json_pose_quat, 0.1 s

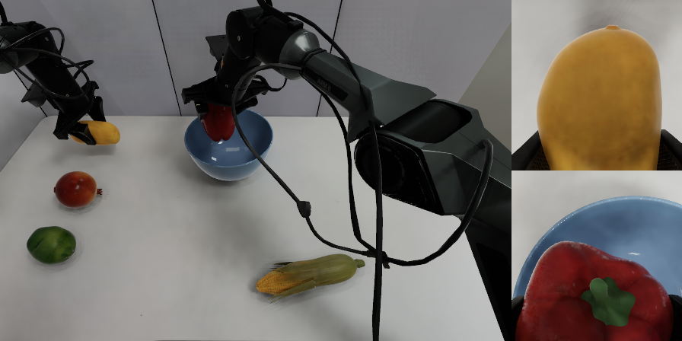R 479 58 164, 35 35 -87, 43 -88 -18, 72. L 506 364 80, 9 -5 -99, 99 -7 9, 56. Camera 10 -22 521, 65 0 -76, 1 -100 0
{"right": {"position": [0.479, 0.058, 0.164], "rotation": [0.138, -0.947, -0.197, -0.214], "gripper": 0.072}, "left": {"position": [0.506, 0.364, 0.080], "rotation": [0.050, 0.730, 0.682, 0.015], "gripper": 0.056}}

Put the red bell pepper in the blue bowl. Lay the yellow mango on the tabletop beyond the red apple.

{"right": {"position": [0.480, 0.058, 0.134], "rotation": [0.113, -0.949, -0.211, -0.204], "gripper": 0.054}, "left": {"position": [0.508, 0.364, 0.057], "rotation": [0.063, 0.730, 0.681, 0.004], "gripper": 0.038}}
